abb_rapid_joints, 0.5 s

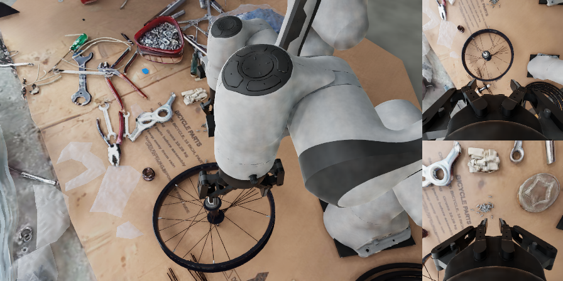R joints 11 -10 9 -173 5 163 45, 291 -130 68, 1 0 -100, -96 -27 0, 30. L joints 0 -40 1 -154 -1 113 45, 328 231 299, -2 -2 -100, -100 -2 2, 85. Camera 418 468 861, -9 -54 -84, -99 15 0
T_ROB_R: MoveAbsJ [11.4,-10.3,9.2,-172.8,4.8,162.8,45.5], vmax, fine, tool0;
T_ROB_R: g_MoveTo 29.8;
T_ROB_L: MoveAbsJ [0.2,-40.1,0.5,-153.7,-0.8,112.6,45.1], vmax, fine, tool0;
T_ROB_L: g_MoveTo 84.9;

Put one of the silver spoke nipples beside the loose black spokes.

T_ROB_R: MoveAbsJ [10.6,-4.1,10.0,-172.3,2.1,168.0,46.4], vmax, fine, tool0;
T_ROB_R: g_MoveTo 30.1;
